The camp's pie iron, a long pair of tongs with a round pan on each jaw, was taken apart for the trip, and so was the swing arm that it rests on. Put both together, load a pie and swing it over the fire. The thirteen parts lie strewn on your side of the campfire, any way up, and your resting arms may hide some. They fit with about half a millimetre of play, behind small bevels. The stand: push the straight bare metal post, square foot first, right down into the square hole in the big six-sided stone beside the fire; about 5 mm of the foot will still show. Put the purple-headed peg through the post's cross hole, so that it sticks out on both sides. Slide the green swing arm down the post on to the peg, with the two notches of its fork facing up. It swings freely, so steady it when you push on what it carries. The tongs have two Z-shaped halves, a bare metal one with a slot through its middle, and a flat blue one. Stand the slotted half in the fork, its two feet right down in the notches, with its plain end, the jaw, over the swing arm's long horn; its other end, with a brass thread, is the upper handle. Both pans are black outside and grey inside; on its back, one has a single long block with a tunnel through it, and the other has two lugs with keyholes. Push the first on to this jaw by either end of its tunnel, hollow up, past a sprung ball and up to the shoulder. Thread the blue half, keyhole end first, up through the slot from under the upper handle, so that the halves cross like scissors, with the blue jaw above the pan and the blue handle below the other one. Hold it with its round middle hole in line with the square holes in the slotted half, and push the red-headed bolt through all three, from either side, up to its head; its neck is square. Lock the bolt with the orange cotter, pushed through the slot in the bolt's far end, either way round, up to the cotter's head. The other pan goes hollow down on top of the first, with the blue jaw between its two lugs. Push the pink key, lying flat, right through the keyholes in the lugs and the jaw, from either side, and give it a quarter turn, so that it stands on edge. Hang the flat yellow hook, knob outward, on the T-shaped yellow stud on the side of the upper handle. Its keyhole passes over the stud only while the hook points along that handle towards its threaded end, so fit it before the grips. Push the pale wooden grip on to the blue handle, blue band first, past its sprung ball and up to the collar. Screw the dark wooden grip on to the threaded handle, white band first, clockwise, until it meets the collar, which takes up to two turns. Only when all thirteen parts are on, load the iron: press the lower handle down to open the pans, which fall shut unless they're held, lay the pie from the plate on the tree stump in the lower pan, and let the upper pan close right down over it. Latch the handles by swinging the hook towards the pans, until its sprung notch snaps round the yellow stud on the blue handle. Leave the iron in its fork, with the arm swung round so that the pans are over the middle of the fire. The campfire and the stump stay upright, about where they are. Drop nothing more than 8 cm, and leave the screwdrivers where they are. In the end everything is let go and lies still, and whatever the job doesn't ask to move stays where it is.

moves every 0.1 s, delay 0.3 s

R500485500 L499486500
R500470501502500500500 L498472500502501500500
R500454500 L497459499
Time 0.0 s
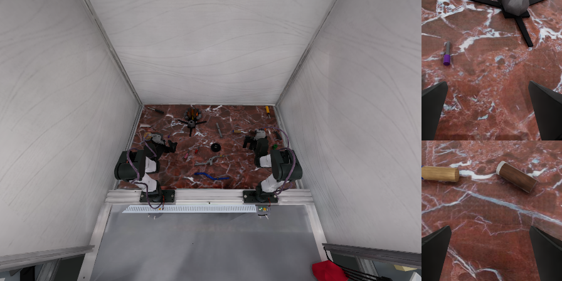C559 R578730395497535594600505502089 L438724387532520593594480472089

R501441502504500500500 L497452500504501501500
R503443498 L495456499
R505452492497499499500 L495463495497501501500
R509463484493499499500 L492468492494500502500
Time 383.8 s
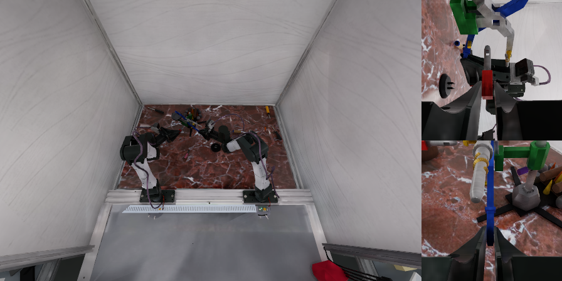C559 R486718404413505550550498587008 L454706397570499572499400499011

L496494503
L496496504
L496496504
L497497503
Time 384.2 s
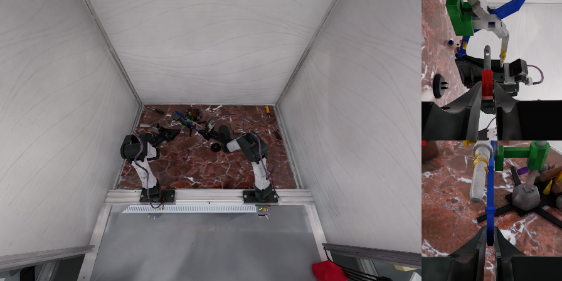C559 R486717404413505550550498587008 L453705397570496571495400500011

L498499502
hold
hold
hold
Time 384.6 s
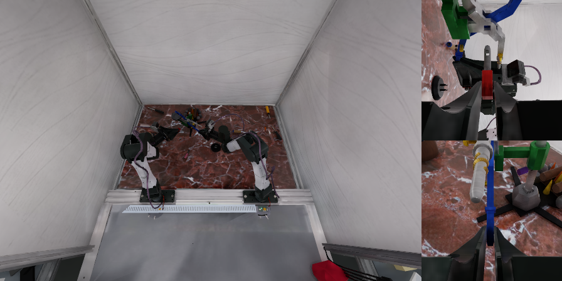C559 R486717404413505550550498587008 L453704398570495571495400498011

hold
R501499500
R501498499
R500498500
R500498499
R500498499
R500498499
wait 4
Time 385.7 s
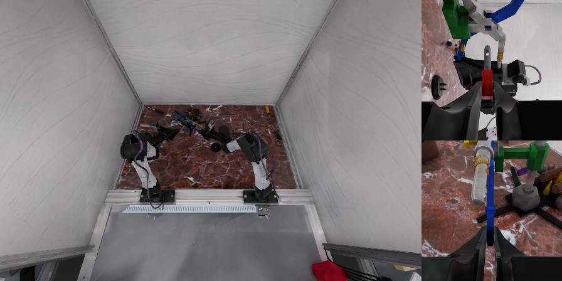C559 R486717404413505550550497587008 L453704398570495571494400499011

R500503500
R500505500
R500505500
R500505500 L504500502
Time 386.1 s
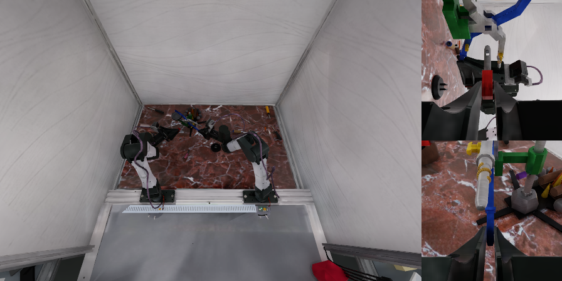C559 R486716404413504550550497587008 L453704398570495571494400499011

R500505500 L507500504499499501490
R500505499 L509500505498499501490
R500504499 L511501507497498501490
R500504500 L509500506497498501490
R500504500 L509498505499499501490
R500504499 L509495505
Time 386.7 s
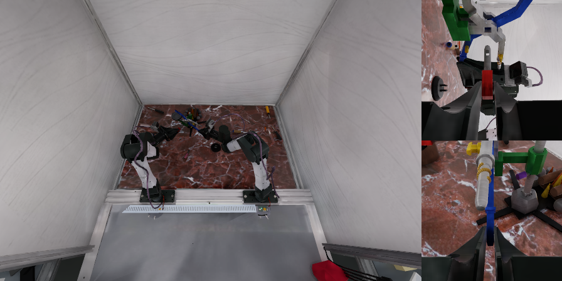C559 R486716404413504550550497587008 L453704399570495571494400499011

R500504499 L509493505
R500504500 L508494503
R500504500 L506495502
R500504500 L504495501
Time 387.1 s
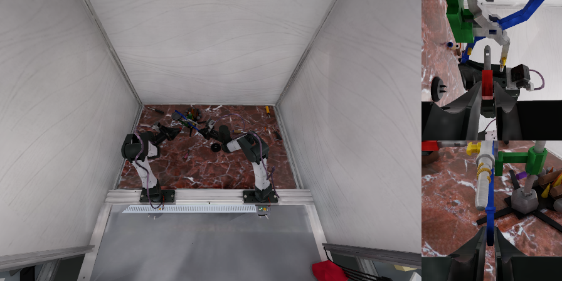C559 R486716404413504550550497587008 L455705400570497571494400502011

R500504499 L504495501
R500504499 L504495501
R500504499 L503494500
R500504499 L502494500
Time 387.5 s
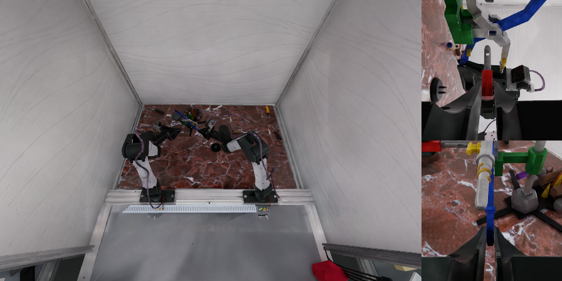C559 R486716404413504550550497587008 L456705400570497571494400502011

R500503500 L500496500
R500503500
R500503500 L500502500
hold
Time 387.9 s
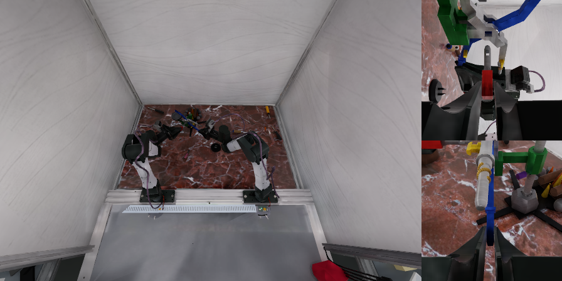C559 R486716404413504550550497587008 L457704400570497572495400500011

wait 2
L502501502
L504501504
L504501505
L504501507
L503502509499500501490
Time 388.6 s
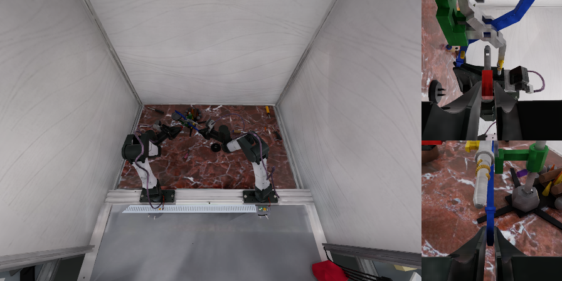C559 R486716404413505550550498587008 L457704401569497572496400500011

L502503508
L503505509498500500490
L503507509497500498490
L503507509498500498490
